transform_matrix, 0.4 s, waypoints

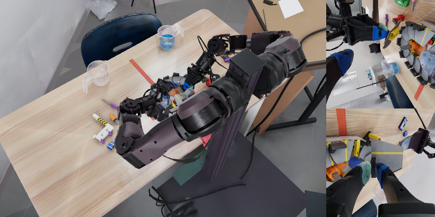R 251 -25 147, -3 71 -71, -14 70 70, 6. L 243 55 178, 2 -94 -35, 3 35 -94, 92. Camera -261 462 1105, 43 -31 -85, -59 -81 0
right matrix: -0.989 -0.144 -0.032 0.251 -0.124 0.697 0.706 -0.025 -0.080 0.702 -0.707 0.147; gripper: 0.006
left matrix: -0.999 0.027 0.024 0.243 -0.013 0.350 -0.937 0.055 -0.034 -0.936 -0.349 0.178; gripper: 0.092

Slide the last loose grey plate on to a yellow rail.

right matrix: -0.998 0.002 0.065 0.254 0.053 0.601 0.797 -0.024 -0.038 0.799 -0.600 0.141; gripper: 0.000
left matrix: -0.968 -0.096 0.233 0.239 -0.247 0.166 -0.955 0.071 0.053 -0.981 -0.184 0.172; gripper: 0.093
